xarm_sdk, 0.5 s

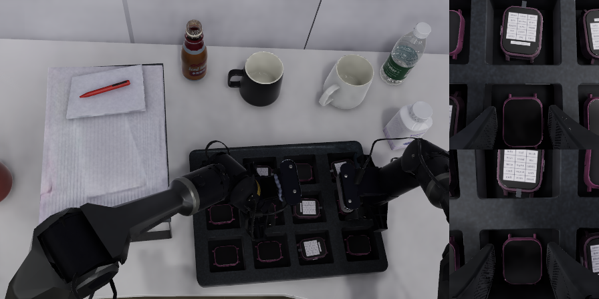R 280 -274 38, -2 29 -96, 100 8 0, 47. L 265 -109 37, 6 -40 -92, -99 -12 -1, 46. Camera -14 21 933, 41 -5 -91, 1 -100 6
right.set_servo_cartesian([280.1, -273.9, 38.5, 179.8, -17.1, 94.5])
right.set_gripper_position(402)
left.set_servo_cartesian([264.7, -108.6, 37.0, -179.4, -23.7, -83.4])
left.set_gripper_position(395)

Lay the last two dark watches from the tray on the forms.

right.set_servo_cartesian([279.0, -273.2, 68.5, 179.6, -17.0, 94.9])
right.set_gripper_position(401)
left.set_servo_cartesian([263.9, -108.5, 67.2, -179.6, -23.6, -83.0])
left.set_gripper_position(399)
